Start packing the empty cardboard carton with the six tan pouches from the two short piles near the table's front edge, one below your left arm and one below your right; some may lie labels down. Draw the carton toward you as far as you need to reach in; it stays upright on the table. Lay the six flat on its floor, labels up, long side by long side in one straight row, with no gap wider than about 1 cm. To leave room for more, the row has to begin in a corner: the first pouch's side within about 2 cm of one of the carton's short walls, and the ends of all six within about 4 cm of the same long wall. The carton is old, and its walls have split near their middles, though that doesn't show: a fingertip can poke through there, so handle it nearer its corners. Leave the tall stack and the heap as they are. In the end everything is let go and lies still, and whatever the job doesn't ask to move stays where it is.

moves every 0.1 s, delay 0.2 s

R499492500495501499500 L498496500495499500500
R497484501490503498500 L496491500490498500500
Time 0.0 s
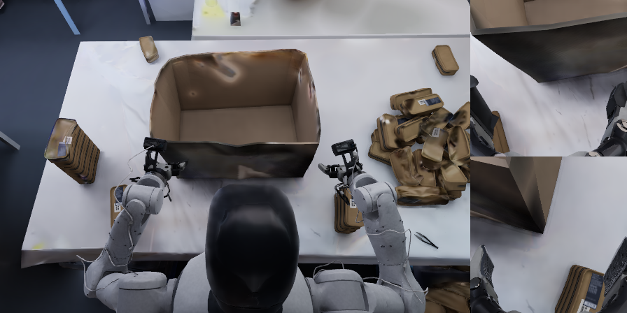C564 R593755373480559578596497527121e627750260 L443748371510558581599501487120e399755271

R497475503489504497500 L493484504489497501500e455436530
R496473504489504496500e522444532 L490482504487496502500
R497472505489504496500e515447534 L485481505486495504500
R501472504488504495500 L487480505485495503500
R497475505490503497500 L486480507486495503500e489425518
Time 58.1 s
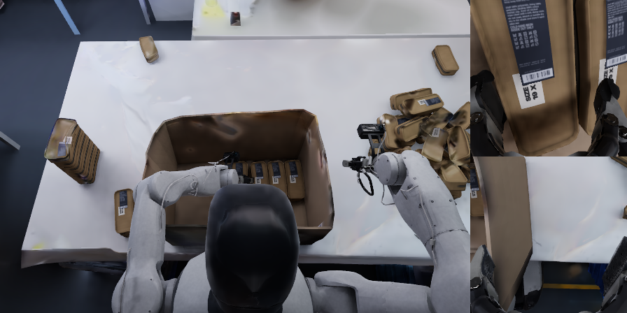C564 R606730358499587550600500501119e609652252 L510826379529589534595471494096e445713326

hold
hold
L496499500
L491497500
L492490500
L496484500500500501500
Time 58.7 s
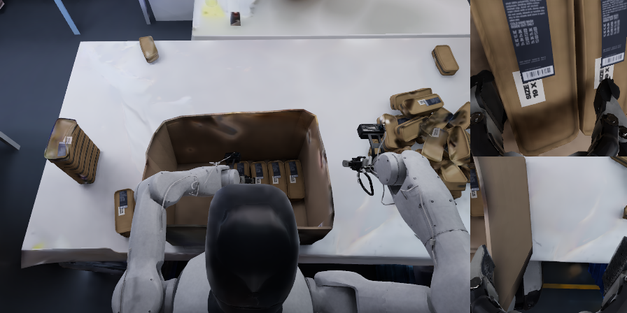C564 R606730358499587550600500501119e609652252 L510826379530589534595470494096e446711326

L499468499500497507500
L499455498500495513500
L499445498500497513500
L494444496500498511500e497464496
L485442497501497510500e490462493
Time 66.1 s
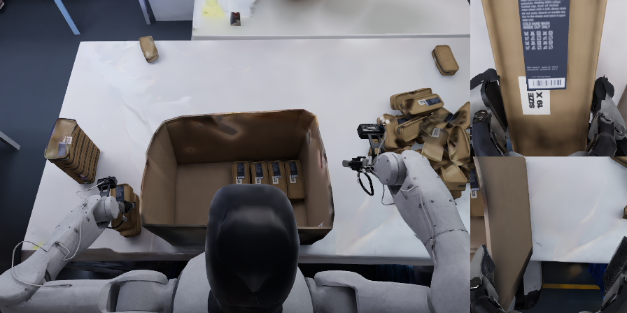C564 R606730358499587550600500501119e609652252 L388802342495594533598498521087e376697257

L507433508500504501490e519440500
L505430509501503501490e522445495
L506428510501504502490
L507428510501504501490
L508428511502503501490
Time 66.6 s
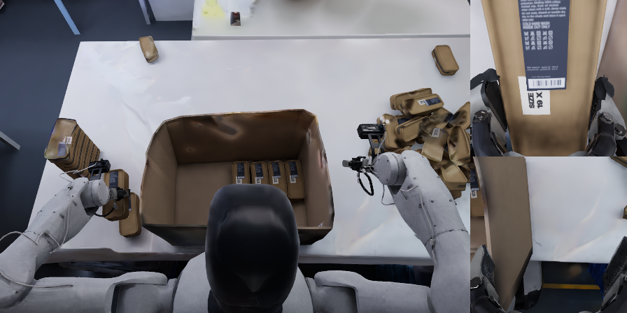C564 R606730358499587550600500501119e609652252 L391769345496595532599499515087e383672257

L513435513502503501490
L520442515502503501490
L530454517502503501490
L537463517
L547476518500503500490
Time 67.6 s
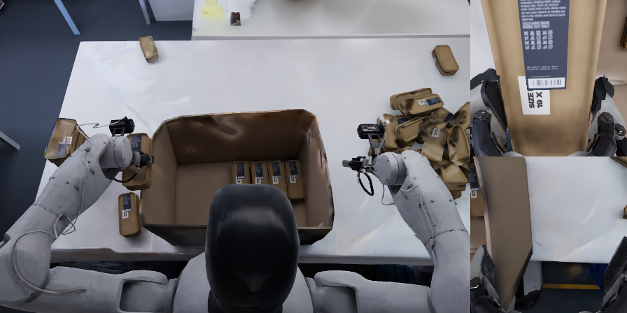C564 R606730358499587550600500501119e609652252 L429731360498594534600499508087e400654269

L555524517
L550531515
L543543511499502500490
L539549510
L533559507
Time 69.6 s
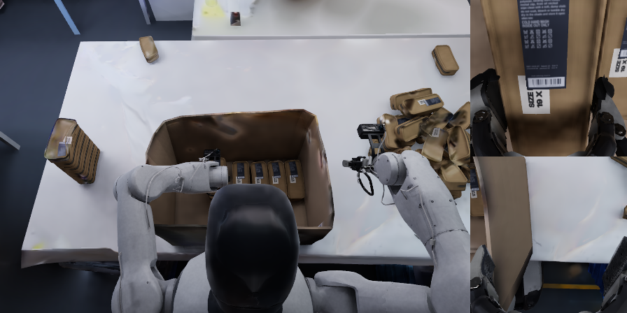C564 R606730358499587550600500501119e609652252 L482816376499594534600500504087e437699325

Le512491501
Le524482501
L498497503e530478500
L497498503e533479498
L498499502e535481497
L497498503
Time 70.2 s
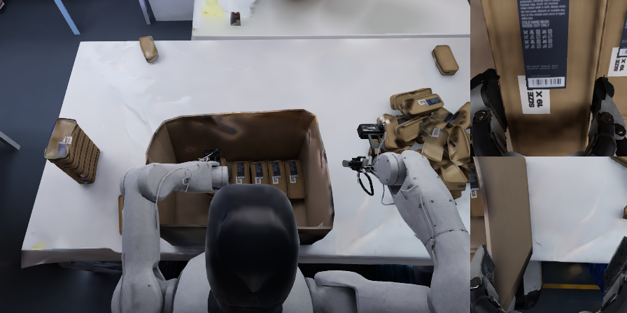C564 R606730358499587550600500501119e609652252 L483817375500594533600499504087e444694325

L497497505
L498498503
hold
hold
hold
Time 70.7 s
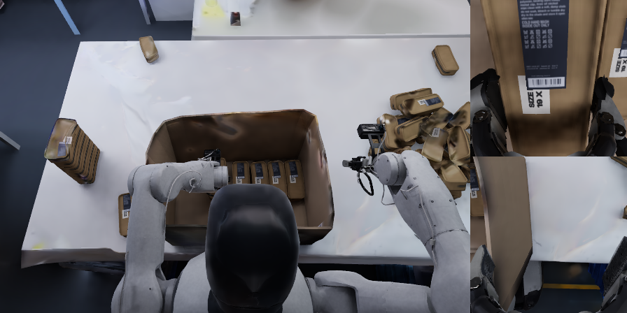C564 R606730358499587550600500501119e609652252 L482816376499594534600500504087e450691325

hold
L501509500
L502518501
L501527500
L501530501
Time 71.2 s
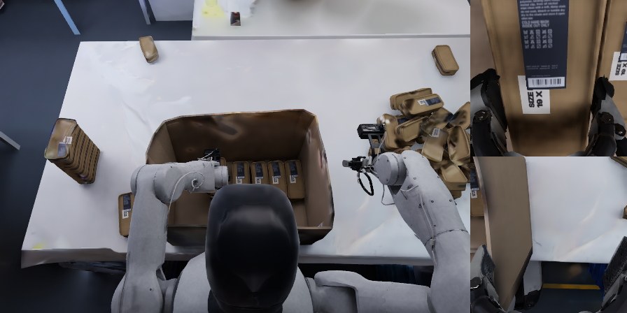C564 R606730358499587550600500501119e609652252 L482819377499594534600500504087e452693325

L500527500
L500523499
L500516500
L500511499
L500505500500500500514
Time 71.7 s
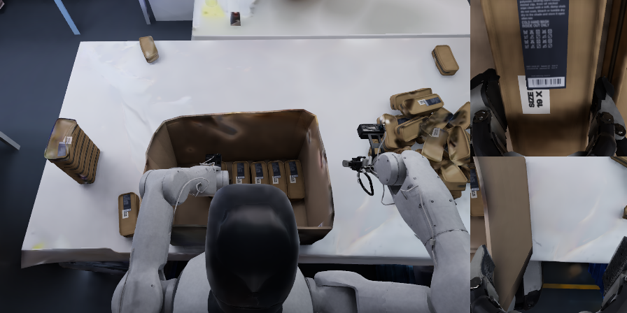C564 R606730358499587550600500501119e609652252 L482830377499594534600500504087e453703326

L500502500500500500510
L500502499500500500507
hold
L500502499
hold
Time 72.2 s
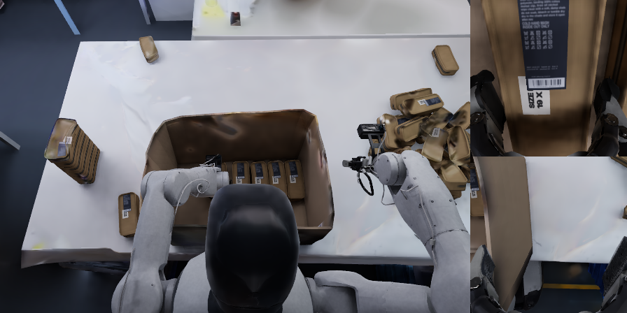C564 R606730358499587550600500501119e609652252 L482831378499594534600500504096e453704326

L500495500501503493500
L501490501501505485500
L497488501501505482500
L496488501501506483500
L503492500500504489500
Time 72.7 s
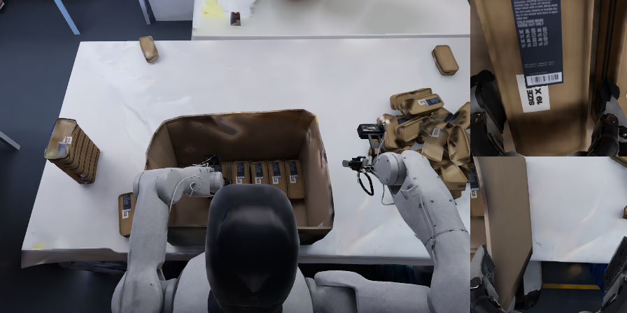C564 R606730358499587550600500501119e609652252 L484829378518592535598482497096e448702326

L511496501500501494500
L519497501501501497500
L519499501
L516500501
L512500501
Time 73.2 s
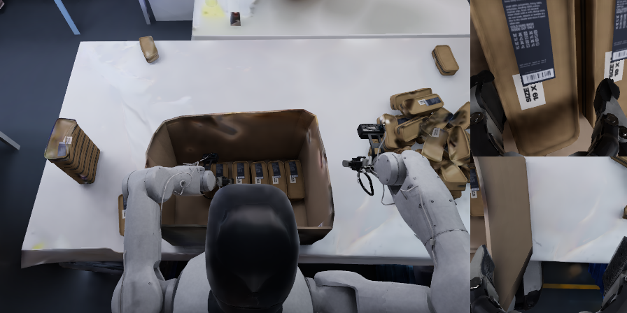C564 R606730358499587550600500501119e609652252 L489827378529589534596471493096e442701326

L506500500
L503500500
hold
hold
L497498499
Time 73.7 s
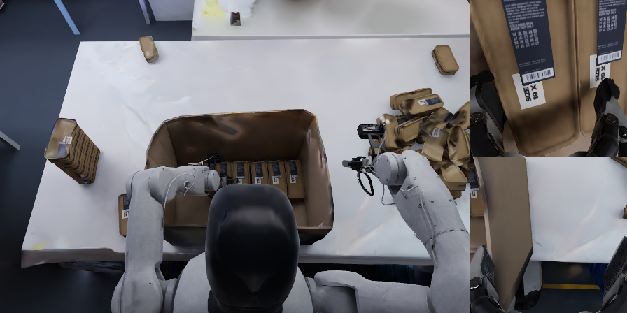C564 R606730358499587550600500501119e609652252 L491827378529589534595471493096e444702326

L492497499
L493490500
L495484501500499501500
L499467499499497508500
L500453497499495513500
L503442498500496512500
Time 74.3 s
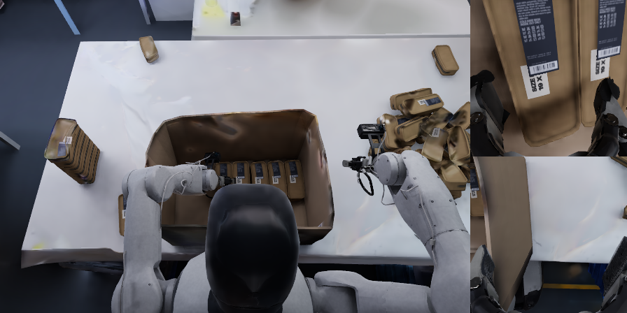C564 R606730358499587550600500501119e609652252 L487821377523591533597476497096e444694324

L498441496500497511500
L492438496501497510500
L490435495501497510500
L484434495501498506500
L481433496501500503500
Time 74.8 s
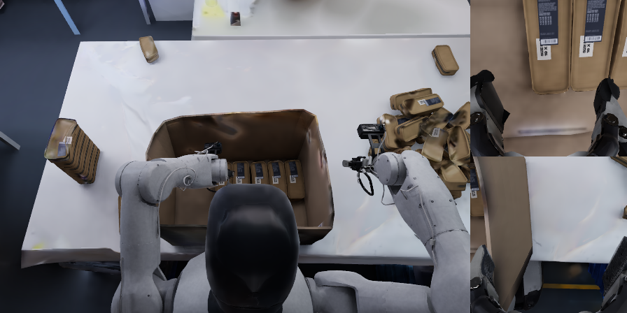C564 R606730358499587550600500501119e609652252 L484792373501594533600497504096e446671316

L474433496
L473433496
L471435495
L471436495
L466444494
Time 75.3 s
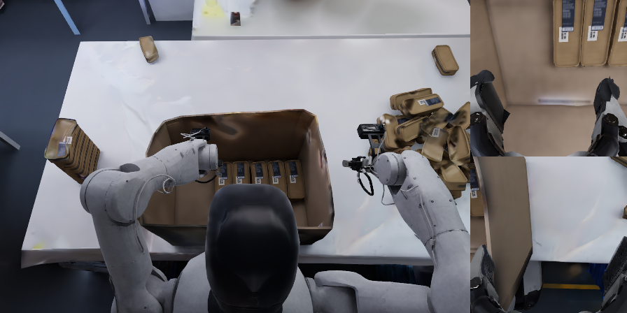C564 R606730358499587550600500501119e609652252 L473760370499594533600500504096e438651299

L462451493502498500500
L455462489501497500507
L451468488501497499507
L444479486501497499508
L440486486501497500505
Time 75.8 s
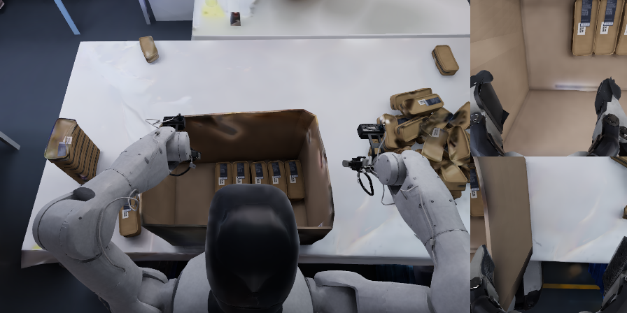C564 R606730358499587550600500501119e609652252 L452738366498594533600500506102e426642281

L436494483500496500506
L434498483500495499500
L433500482500495499506
L433499482500496499505
L437503483500495499506
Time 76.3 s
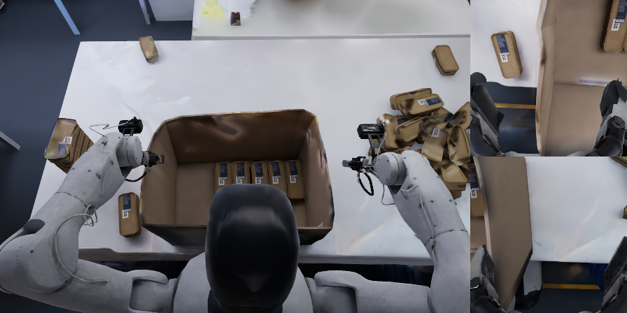C564 R606730358499587550600500502119e609652252 L420735358496594534599500511110e413643266

L440507485501494500500
L450517485500495500506
L457524486500494499500
L468536487500493499500
L476544489500493500500
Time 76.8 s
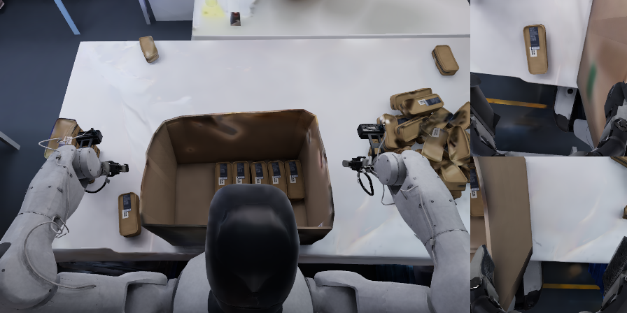C564 R606730358499587550600500502119e609652252 L392741351494594533598500519119e404648261

L487557488499493500500
L494564488499493499500
L500570487498493499500
L501571488498492499500
L504570489498492499500
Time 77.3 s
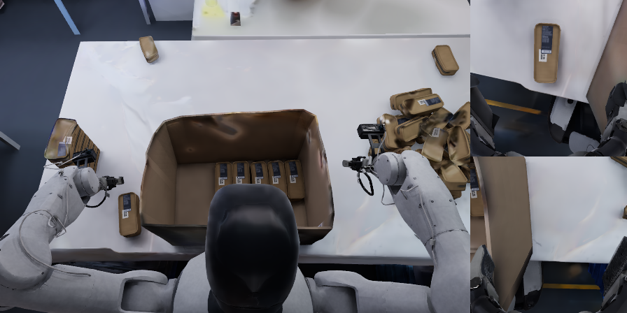C564 R606730358499587550600500502119e609652252 L384768347488593534595500532119e396657267

L503569489499492499500
L503565490499493499500
L502563489499493499500
L502548492499495499500
L501534493498496499500
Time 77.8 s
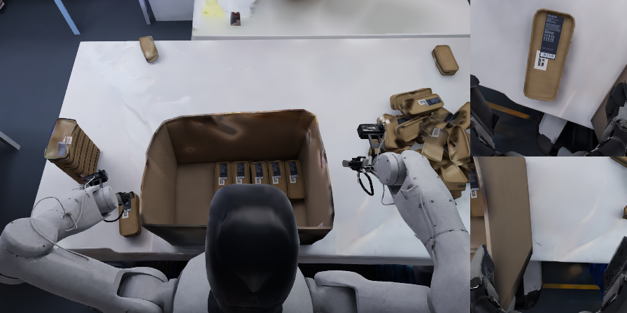C564 R606730358499587550600500502119e609652252 L385800344485593532590500544119e387673279

L500516498
L500506499
hold
hold
hold
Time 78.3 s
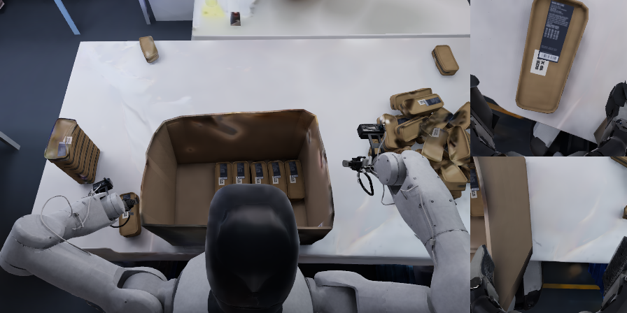C564 R606730358499587550600500502119e609652252 L385809342484594530588500547119e385683284

hold
L500512500501508500500
L501525500501516500500
L501536496499517501500
L501540496499516501500
L501538496499510500495
L499533496498504500495
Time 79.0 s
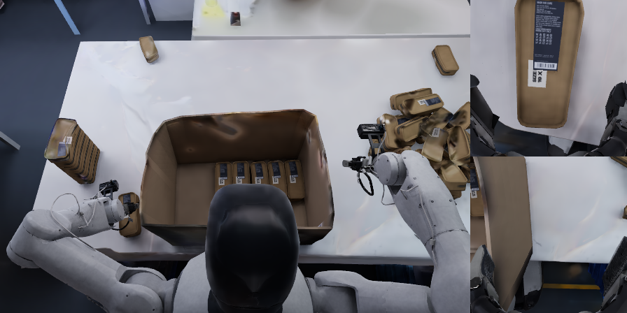C564 R606730358499587550600500502119e609652252 L386821343492594534597499525119e386688289

L500525498499502500494
L501520499
L501512498500500500460
L501504499500501500460
L501500500500501500460
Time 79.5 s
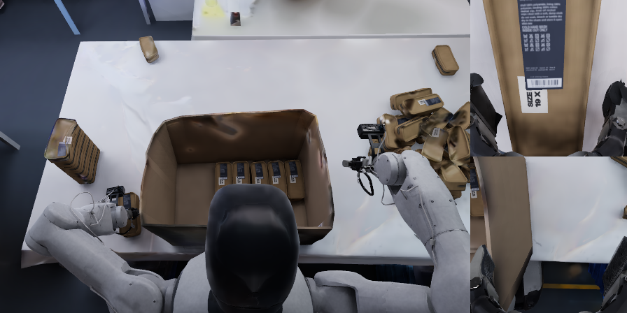C564 R606730358499587550600500502119e609652252 L386833342493594534598500522101e388697295

L503500501500500499471
L502500501500500499472
L502500501500500499473
L502500501500501500473
L502494500
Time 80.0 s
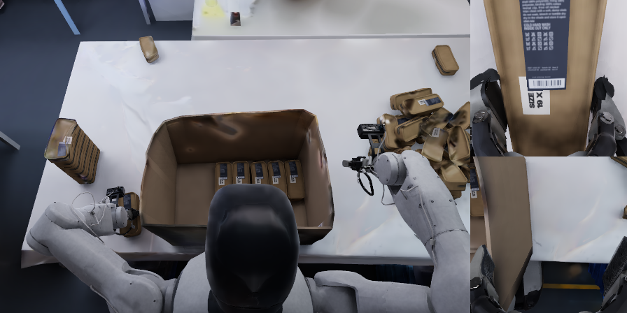C564 R606730358499587550600500502119e609652252 L385833342493594534598500522087e388697295

L502487500
L499480501
L498477501
L499478501
L499481501
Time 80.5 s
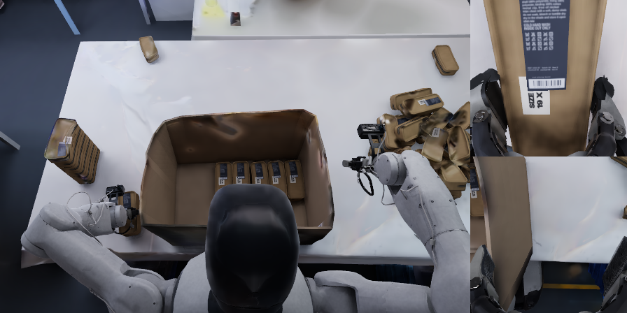C564 R606730358499587550600500502119e609652252 L386826342493594533598500521087e387693293

L499489501
L498496500
hold
hold
hold
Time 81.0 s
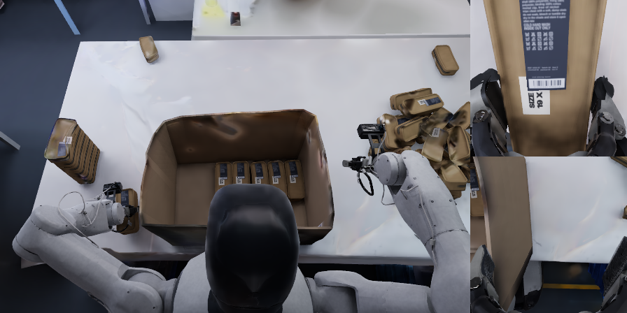C564 R606730358499587550600500502119e609652252 L386822342493594534598500521087e387687290

hold
L500490501
L502480502
L504460506501501500490
L505446507500502500490
L505436510501503500490
L506433510502503500490
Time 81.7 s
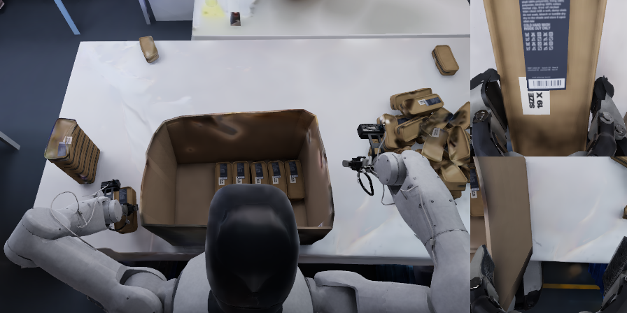C564 R606730358499587550600500502119e609652252 L387808342494594532598500520087e389678285

L505431509
L505430510501502501490
L505429510501503501490
L505428510502503501490
L506429509502503501490
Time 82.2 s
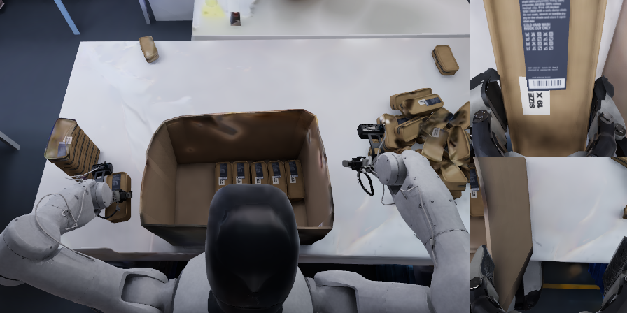C564 R606730358499587550600500502119e609652252 L391775345496595532599499515087e399656274

L507430509502503501490
L512438512
L518444515502502501490
L529455516501503500490
L535462517501503501490
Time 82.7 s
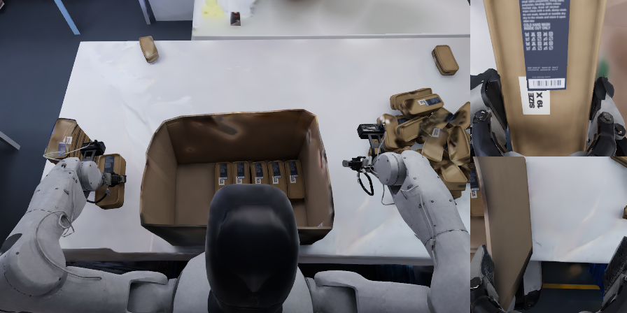C564 R606730358499587550600500502119e609652252 L397744349497594533599500512087e411643263

L544474518501503501490
L551481520
L559492521500503500490
L564498522500503501490
L561506521500503501490
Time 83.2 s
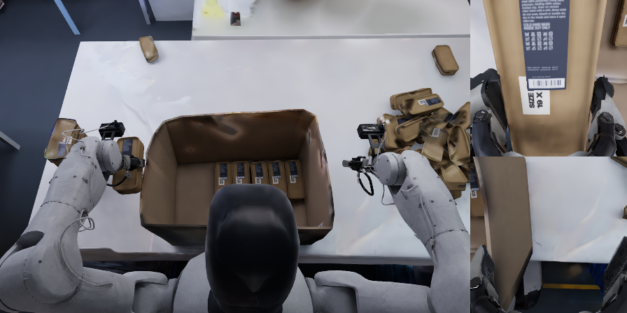C564 R606730358499587550600500502119e609652252 L421731358498594534600499509087e422639265

L557512520500503501490
L549522518
L544530516499502500490
L534541512
L528549511
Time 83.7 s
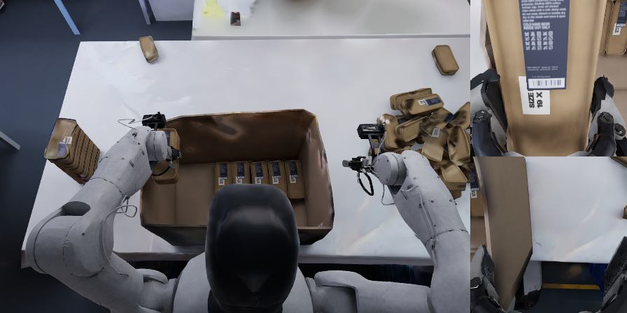C564 R606730358499587550600500502119e609652252 L448739367498594535600500506087e433640279

L519560508
L515566506
L511570504
L511571504
L509570504
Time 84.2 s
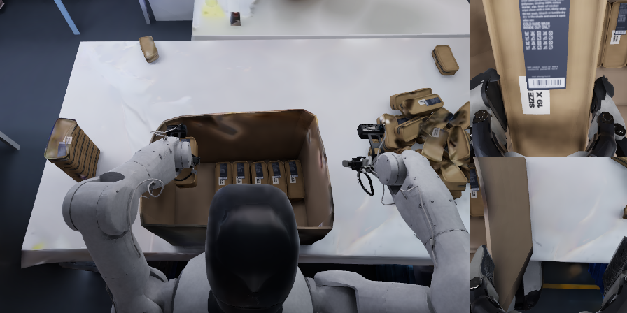C564 R606730358499587550600500502119e609652252 L457767372498594535600500505087e438651299

L509569503
L508565503
L508561503
L506556503
L505553502
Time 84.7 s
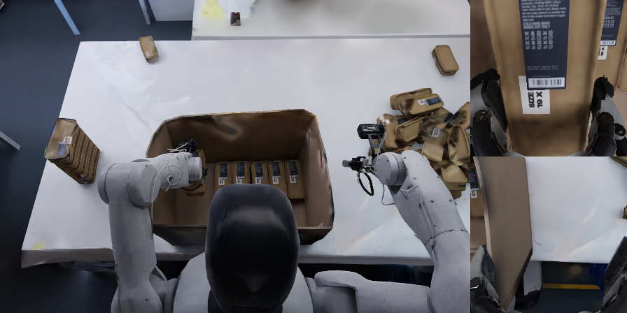C564 R606730358499587550600500502119e609652252 L461799375498594534600500505087e442671316

L503539501
L501526501
L500512502
L500505500
hold
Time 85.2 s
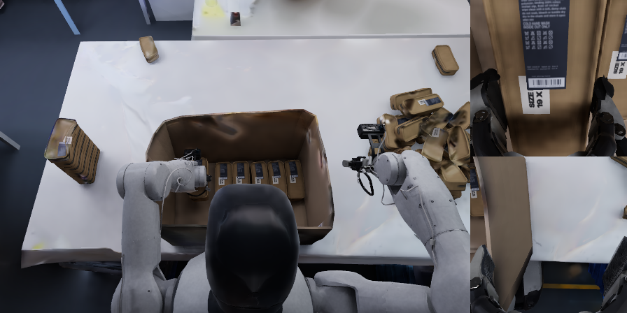C564 R606730358499587550600500502119e609652252 L462816376498594534600500505087e445685323

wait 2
L503509502501501500490
L505517502
L504526500
L503530501
L501527500
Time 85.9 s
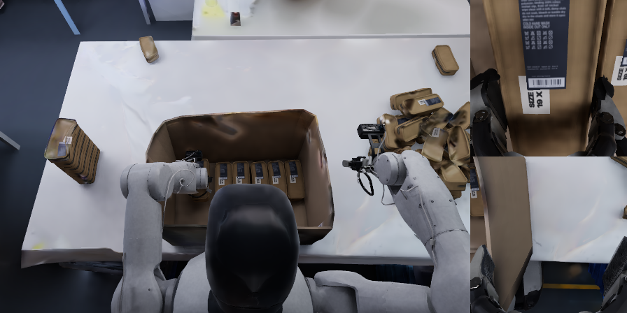C564 R606730358499587550600500502119e609652252 L463822377499594535600500504087e446691324

L501523500
L500515500
L500510500
L500505500500501500514
L500502500500501500510
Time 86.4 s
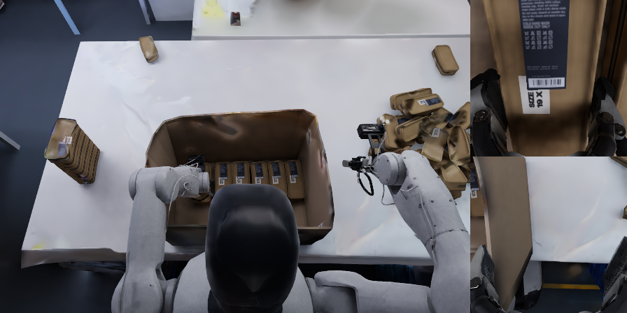C564 R606730358499587550600500502119e609652252 L464831377499594534600500505087e447699326

L500501500500500500507
hold
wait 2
L500492500500501498500
L500483501500501496500
L500479502501502493500
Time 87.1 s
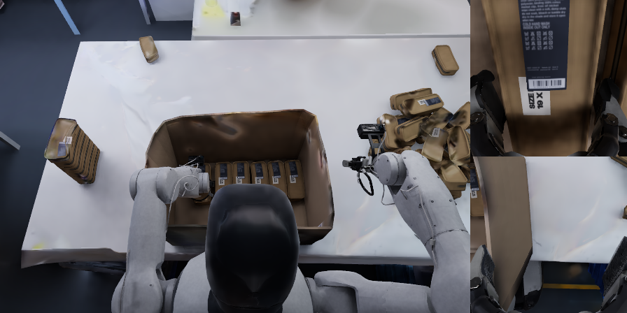C564 R606730358499587550600500502119e609652252 L464831376500594534600499503096e446699326

L501482503501504490500
L501491501500503490515
L500498501500502491515
L503504500500502494517
L502509500500501497510
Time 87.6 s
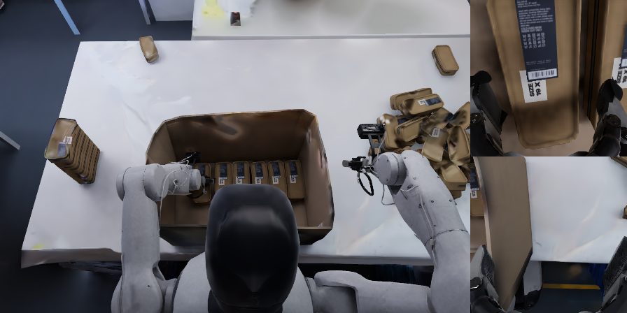C564 R606730358499587550600500502119e609652252 L466825377517592534598483498109e440695325

L510506500500501499505
L517502500
L521499501
L519500501
L515500501
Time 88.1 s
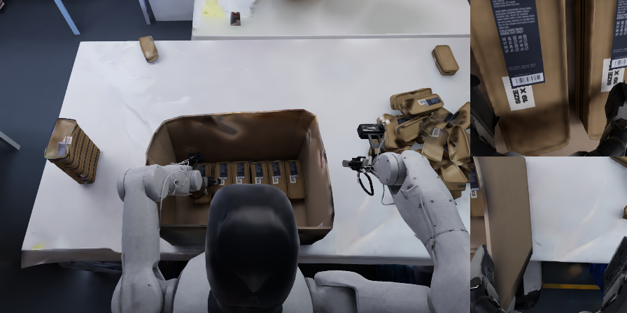C564 R606730358499587550600500502119e609652252 L470827377519592534598481497118e441697325

L513500501
L507500500
L504500499
L503500499
L503500499
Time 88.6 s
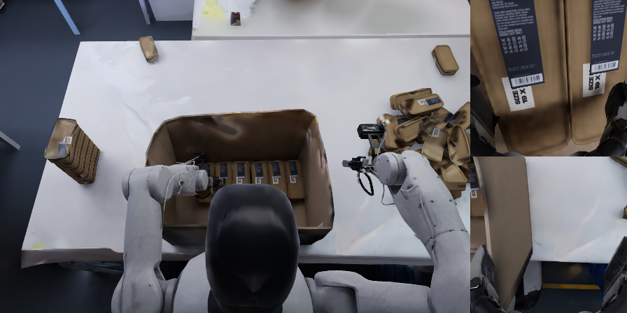C564 R606730358499587550600500502119e609652252 L474827378519592534598481496118e443697325

L503500499
L503500499
L502500499
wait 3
L497498499
L492497499
L492490500
L492484501
L494466501501497506500
L495452498500495511500
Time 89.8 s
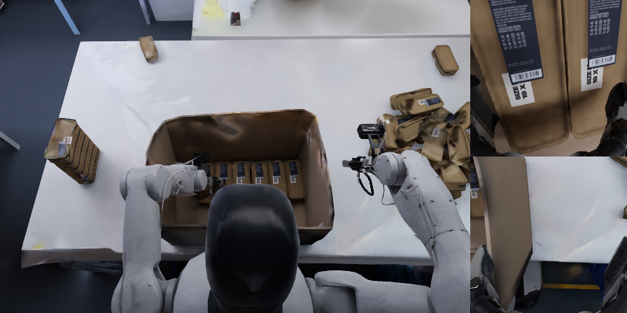C564 R606730358499587550600500502119e609652252 L474824377521592533598479496118e443692324

L499440499501497510500
L497438499501498508500
L493434498501498508500
L492431498501498508500
L489429498502498505500
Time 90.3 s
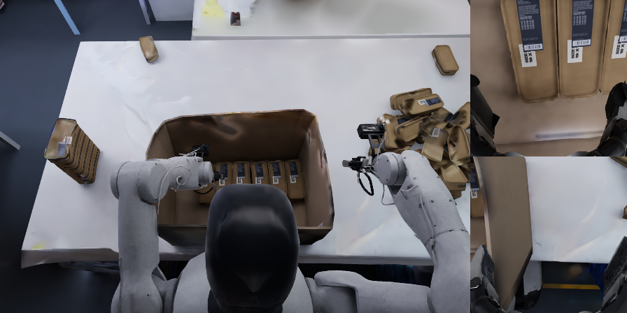C564 R606730358499587550600500502119e609652252 L473797373504594533600495502118e444671316

L487428498502498503500
L484428497
L484428498
L480433497
L476437497
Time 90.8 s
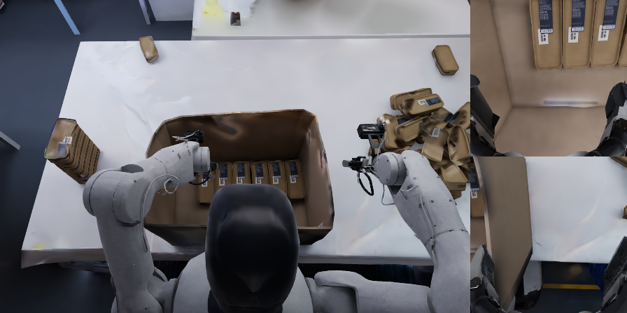C564 R606730358499587550600500502119e609652252 L469763370500595532600499503118e441650299

L468446496
L462453496503499500500
L452466494503499500500
L447473494503498500500
L438484491502497500500
